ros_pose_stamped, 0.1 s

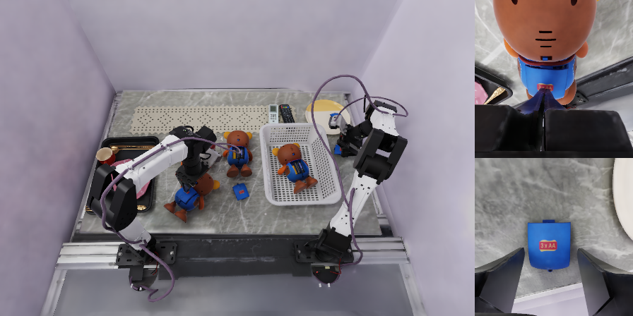R 417 -465 26, 13 40 -91, 94 -34 -2, 67. L 202 166 110, -3 3 -100, -65 -76 -1, 2. Camera -171 12 948, 51 -2 -86, -2 -100 2
right_pose: {position: {x: 0.4167, y: -0.4652, z: 0.0257}, orientation: {x: -0.801, y: -0.559, z: -0.171, w: 0.131}}
right_gripper: {position: 0.0671}
left_pose: {position: {x: 0.2018, y: 0.1659, z: 0.1096}, orientation: {x: -0.939, y: 0.344, z: 0.021, w: 0.011}}
left_gripper: {position: 0.0018}

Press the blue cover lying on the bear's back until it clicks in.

right_gripper: {position: 0.0684}
left_pose: {position: {x: 0.2001, y: 0.1667, z: 0.1146}, orientation: {x: -0.940, y: 0.340, z: 0.029, w: 0.016}}
left_gripper: {position: 0.0012}
